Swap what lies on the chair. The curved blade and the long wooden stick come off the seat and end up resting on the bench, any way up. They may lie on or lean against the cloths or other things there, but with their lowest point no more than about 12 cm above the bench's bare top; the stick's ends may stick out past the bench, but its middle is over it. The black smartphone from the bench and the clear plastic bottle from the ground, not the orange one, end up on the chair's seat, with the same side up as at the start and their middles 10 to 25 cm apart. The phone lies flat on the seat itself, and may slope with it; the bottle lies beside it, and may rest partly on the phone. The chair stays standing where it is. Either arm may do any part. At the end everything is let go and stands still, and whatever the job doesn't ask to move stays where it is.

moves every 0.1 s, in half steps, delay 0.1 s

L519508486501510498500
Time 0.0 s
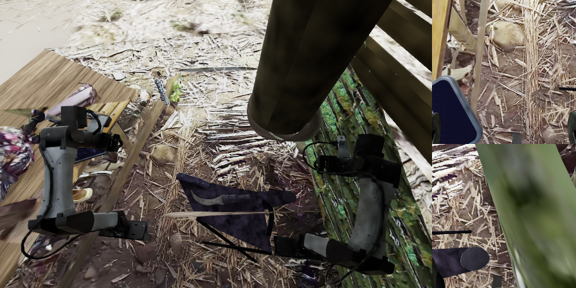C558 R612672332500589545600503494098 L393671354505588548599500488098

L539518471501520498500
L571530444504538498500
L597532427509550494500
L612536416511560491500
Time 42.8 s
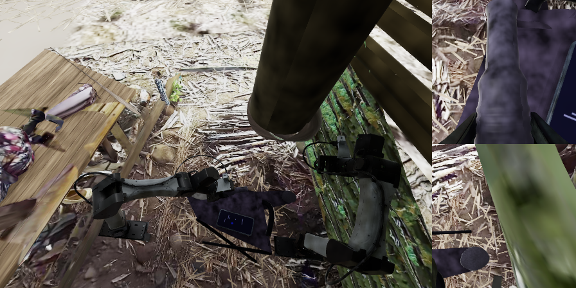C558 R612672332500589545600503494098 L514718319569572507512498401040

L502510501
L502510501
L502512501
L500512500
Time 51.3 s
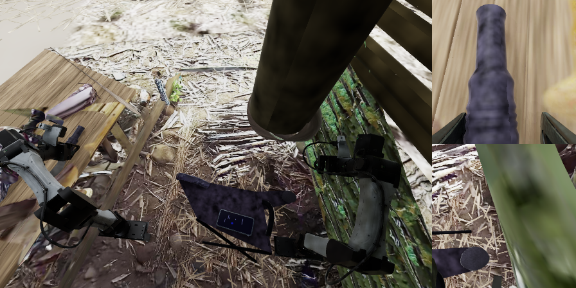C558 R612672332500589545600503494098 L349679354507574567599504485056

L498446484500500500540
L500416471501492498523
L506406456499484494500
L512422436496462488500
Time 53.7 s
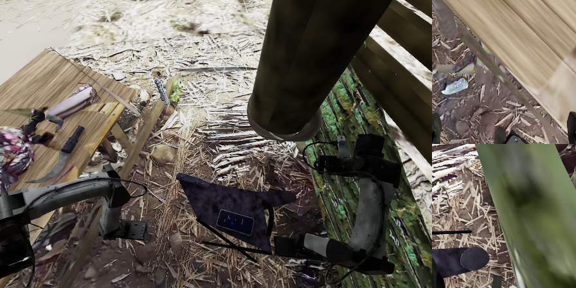C558 R612672332500589545600503494098 L358668253455585472440494580097

L580598395504402486500
L564622394505406489500
L549636391502408489500
L536646392500414493500
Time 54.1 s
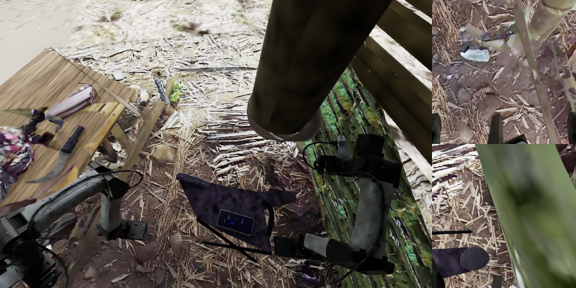C558 R612672332500589545600503494098 L369686240479591464410496543097

L526650392499416494500
L522652395495420497500
L519652400492424497500
L518652404491426499500
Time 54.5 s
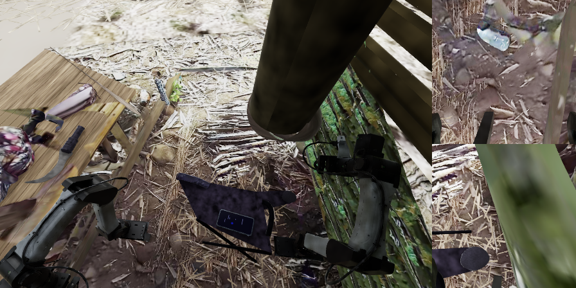C558 R612672332500589545600503494098 L372714227498595469400500506097

L518656408491430499500
L519658414491432499500
L521660418489436498500
L522662423489438498500
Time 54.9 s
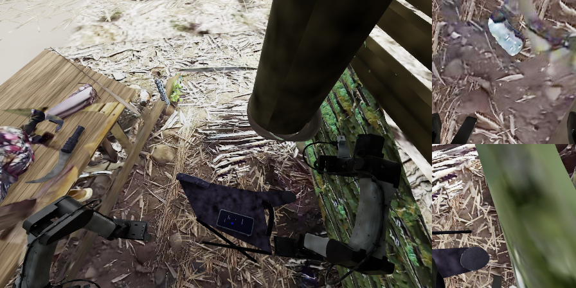C558 R612672332500589545600503494098 L372741216509597476403503474097

L524662427489442498500
L524662432488444499500
L519656424487448501500
L517654420484450502500
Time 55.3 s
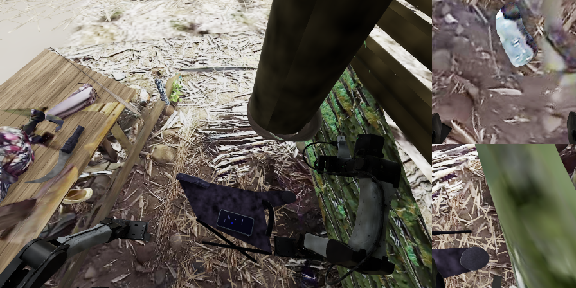C558 R612672332500589545600503494098 L374771208515598484414505450097

L518656426484452502500
L523654441487456501500
L524652453490458501500
L523624465491464499500
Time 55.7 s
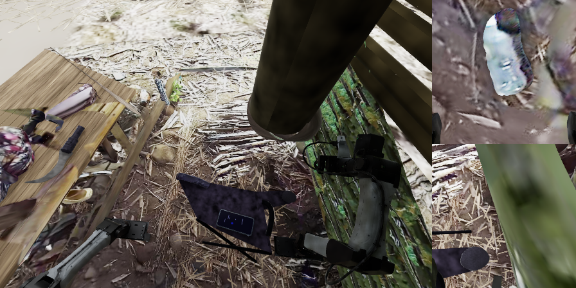C558 R612672332500589545600503494098 L375798197516597484427501432097

L521598476493470500500
L520552492497480498500
L519524501498486496500
L519508511502492494500
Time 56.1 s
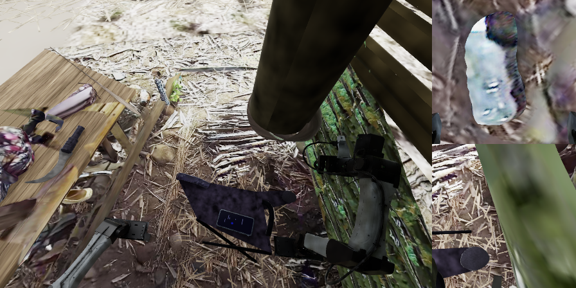C558 R612672332500589545600503494098 L375813191515597482435496424097

L519506515502494494500
L521506519504494493500
L522506522504494493500
L522508522506496492500
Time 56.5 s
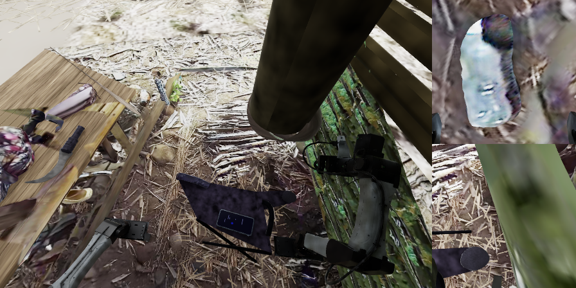C558 R612672332500589545600503494098 L375813190515597481437495423097

L519508522506498492500
L516506520504498493500
L512504515503500495500
L507500507
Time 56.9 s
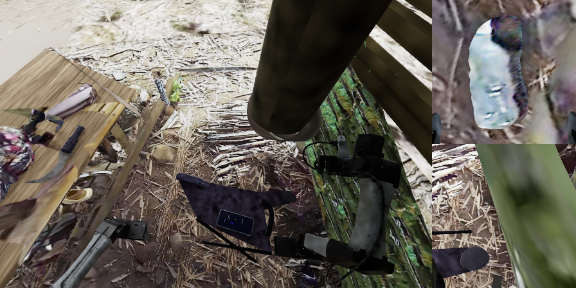C558 R612672332500589545600503494098 L377814192517597483438497422097

hold
hold
hold
hold
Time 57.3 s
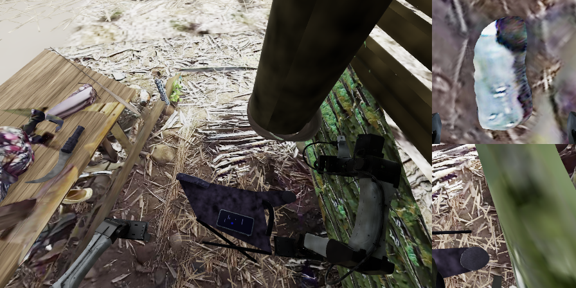C558 R612672332500589545600503494098 L377814193518597483438498422097

hold
L505520496
L512542493
L521570487
L523584477
L517580468493502503500
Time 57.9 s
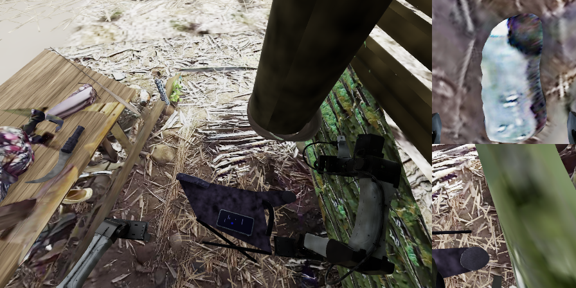C558 R612672332500589545600503494098 L381822195520597487439502421097

L509570465492504504500
L499556466491504503500
L495548468491504503500
L492544473492504504500
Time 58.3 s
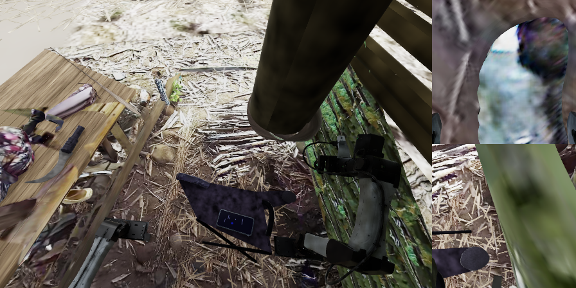C558 R612672332500589545600503494098 L384834193520597487439502421097

L491544477493502503500
L492528480493502503500
L496520492
L497508498
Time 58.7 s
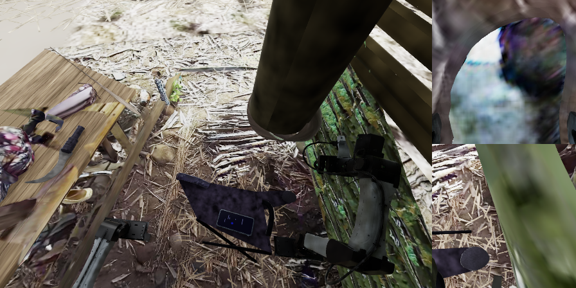C558 R612672332500589545600503494098 L384840191519597485438500421098

L495500489
L494498487
L494498487
L493498488496502502460
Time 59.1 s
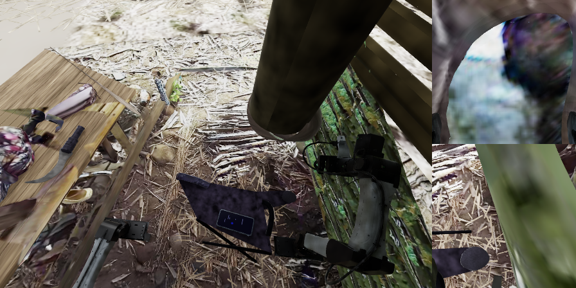C558 R612672332500589545600503494098 L384841192520597485438500421098

L493498488496502502460
L494500491498500503460
L496500492499500502460
L496500495499500502460
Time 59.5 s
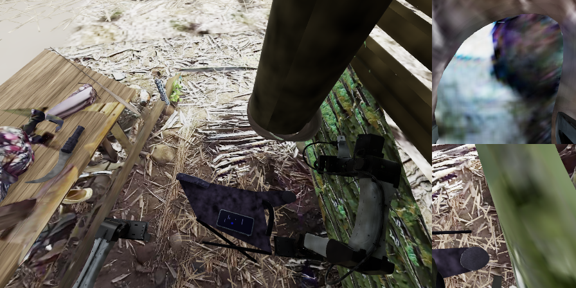C558 R612672332500589545600503494098 L384841191519597484438499422080

L497500501501500503460
L498472503
L498444506
L497400505502504501490
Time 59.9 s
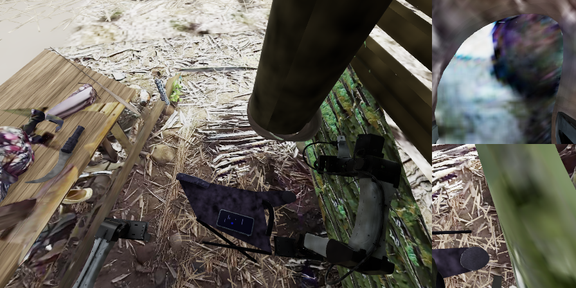C558 R612672332500589545600503494098 L384840192519597485438500422080

L488362482496508499490
L479324474491516499490
L473308487494524498490
L475304512498532496490
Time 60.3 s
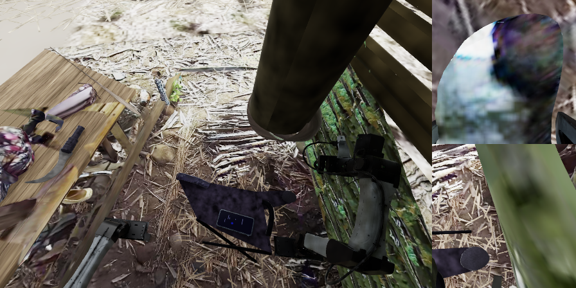C558 R612672332500589545600503494098 L384821194518597485435500424080

L475308527499536494490
L478310536500538493490
L482312541500540493490
L484312542498542492490
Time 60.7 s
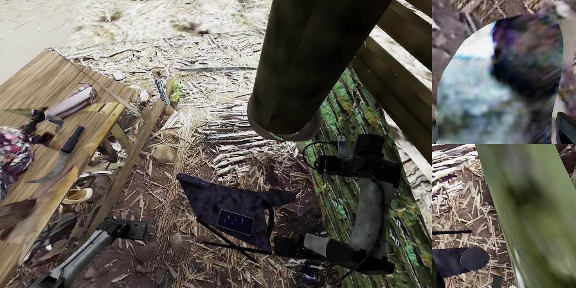C558 R612672332500589545600503494098 L380790198516596479423499436080

L487314549498544492490
L489316555497548491490
L491318561499550490490
L493322565498552489490
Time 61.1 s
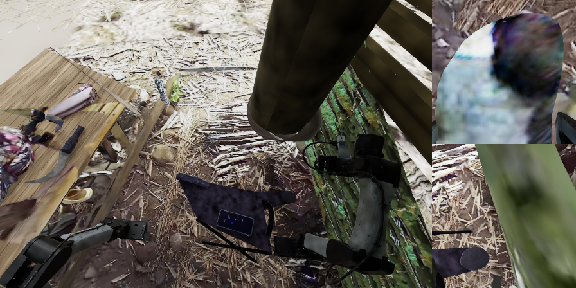C558 R612672332500589545600503494098 L376759202511594469411496454080

L494326570501554488490
L493328575501556488490
L491324571498558489490
L487320570493560493490
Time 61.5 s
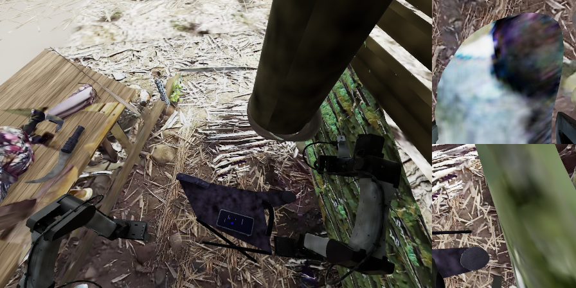C558 R612672332500589545600503494098 L375730209506592461402497479080

L486320575492562494490
L482326584492566494490
L479330589492570494490
L467340600489578498490
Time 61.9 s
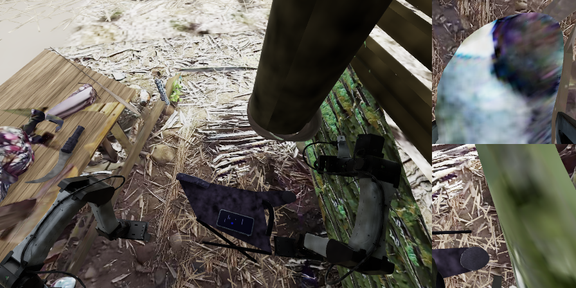C558 R612672332500589545600503494098 L372700217494588452400498509080

L457346611488582499490
L448370617492584502490
L444392616492582504490
L455428600496568502490
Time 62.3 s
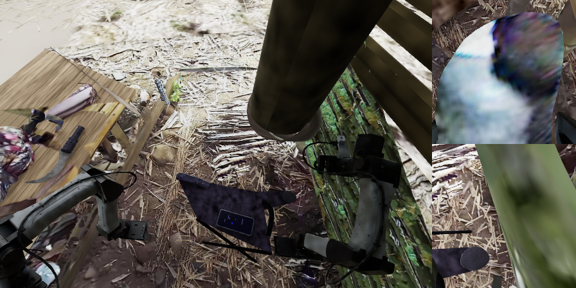C558 R612672332500589545600503494098 L364675231474583451412500547080

L463448584498554503490
L481466554498532503490
L491478532498518506490
L496486517498508506490
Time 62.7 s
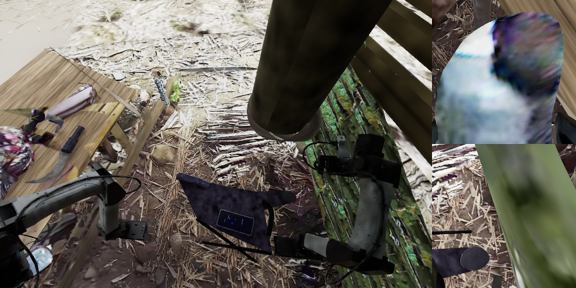C558 R612672332500589545600503494098 L359668241462583459427500568080

L498486511497506505490
L496484509496506507490
L497484508496504507490
L497484505496502507490
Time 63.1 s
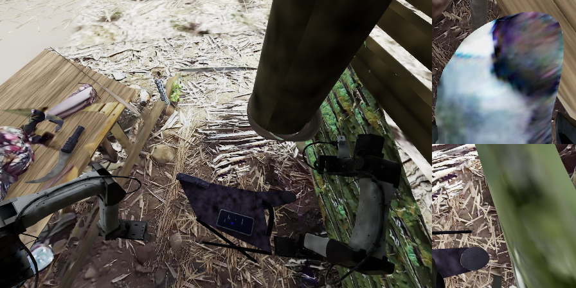C558 R612672332500589545600503494098 L359668242462584461428500570080

L498484503496502507490
L498488503497502505490
L497494501
hold
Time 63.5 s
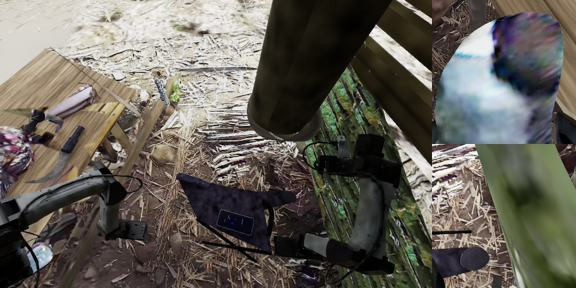C558 R612672332500589545600503494098 L359666243459582460429499570080

hold
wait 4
L488492514499510502490
L479484532498520503490
L462472564498540506490
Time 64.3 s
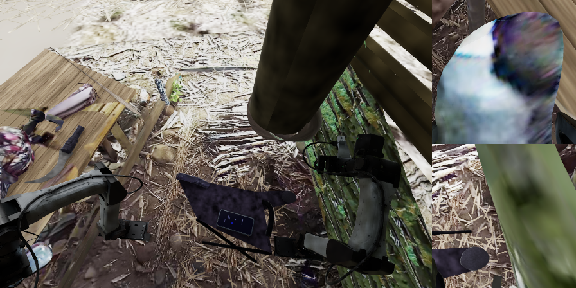C558 R612672332500589545600503494098 L358665244458581460431499572080

L454464587498552506490
L450464618499568504490
L452470636501576503490
L462482648503580499490
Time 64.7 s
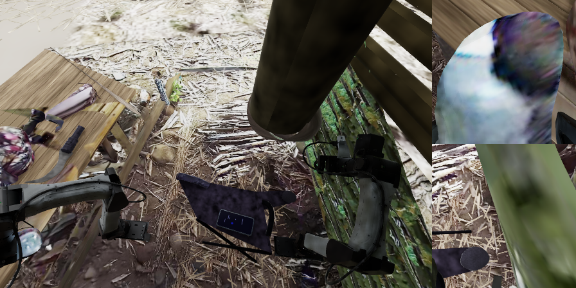C558 R612672332500589545600503494098 L349658259441576474458499591080

L474488651503578499490
L491494650502578497490
L504498649501576496490
L525500646501576496490
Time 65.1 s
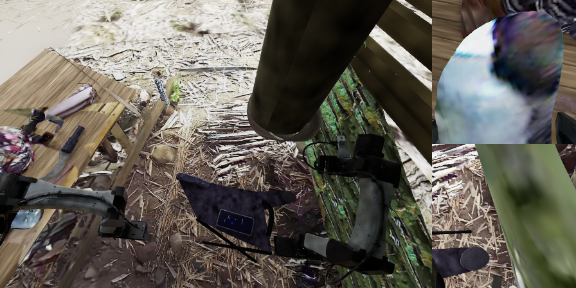C558 R612672332500589545600503494098 L344653285433574506507499600080

L542504643499576494490
L565508633498574496490
L580510625496572495490
L596518612494572494490
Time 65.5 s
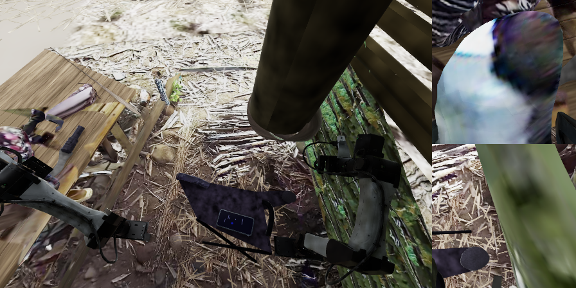C558 R612672332500589545600503494098 L351653311444574538555498584080

L604526600493570493490
L616534582488568492490
L623546572486568493490
L629554559483568493490
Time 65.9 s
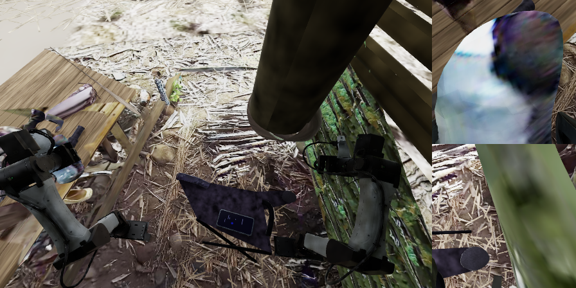C558 R612672332500589545600503494098 L371654330470575559588498548080

L633560550482568495490
L638560542484568499490
L643560538484570502490
L648564531482570505490
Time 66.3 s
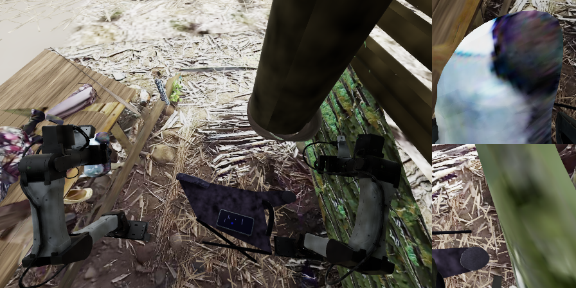C558 R612672332500589545600503494098 L396662338500581559600498503080

L650564528484568506490
L654568521483568511490
L657572513484570513490
L659572503487570516490
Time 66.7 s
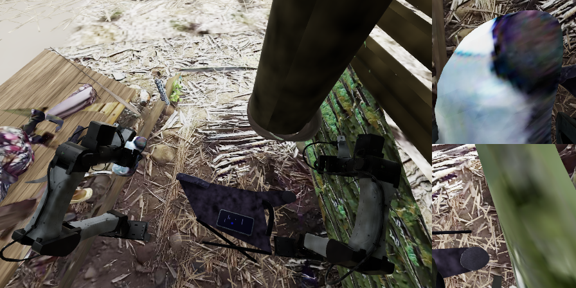C558 R612672332500589545600503494098 L423671341522586546592498460080

L657570492491570518490
L656572482494570520490
L655574476496570521490
L654572471500570522490
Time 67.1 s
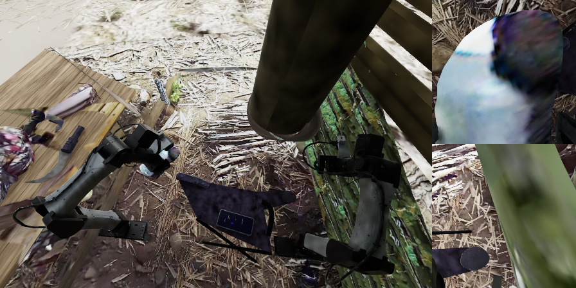C558 R612672332500589545600503494098 L450682339529591530568502426080

L655564466504570519490
L654560461508570517490
L651564457511568517490
L644576454511566517490
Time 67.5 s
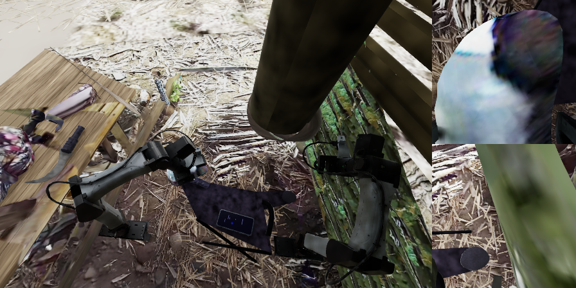C558 R612672332500589545600503494098 L477694332529594517533507406080

L640586452512566515490
L629602454511564512490
L623612457511562509490
L602614467507552507490
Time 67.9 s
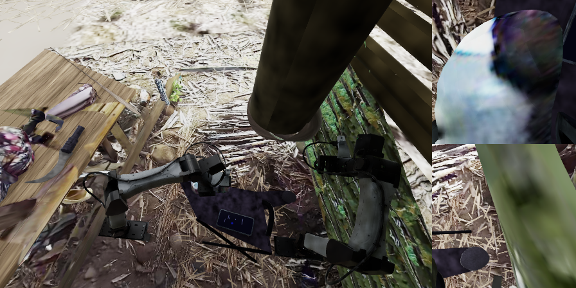C558 R612672332500589545600503494098 L500709323528596510497511401080

L587610474507544504490
L559588484503532502490
L542568492501522498490
L524554499501514498490
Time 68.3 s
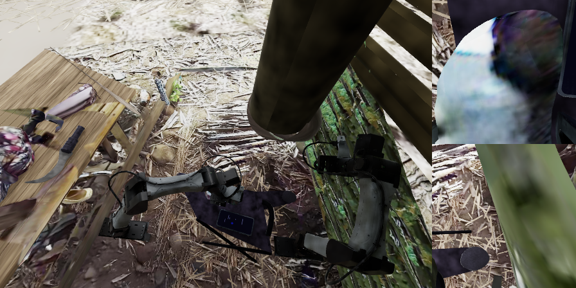C558 R612672332500589545600503494098 L513726319526596507476513404080

L514552500500508500490
L503564499498506503490
L494578498496504509490
L488568497496502509490
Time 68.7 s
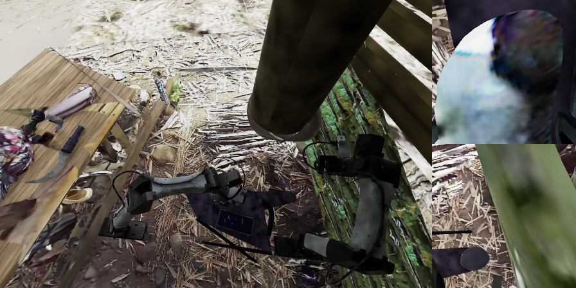C558 R612672332500589545600503494098 L517730320531595507472517406080

L487550494496500509490
L486534493494500508490
L486526493496500507490
L483528493494500508490
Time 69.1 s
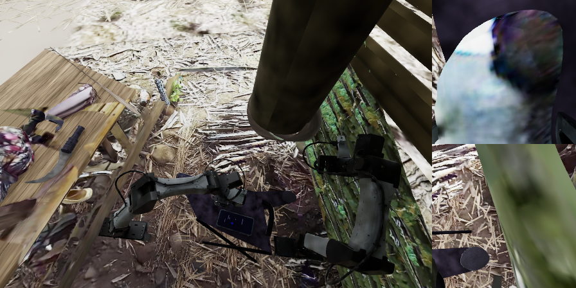C558 R612672332500589545600503494098 L518734320531595507471517406080

L483528493496500509490
L483524493496500509490
L484520494497500508490
L486514496497500508490
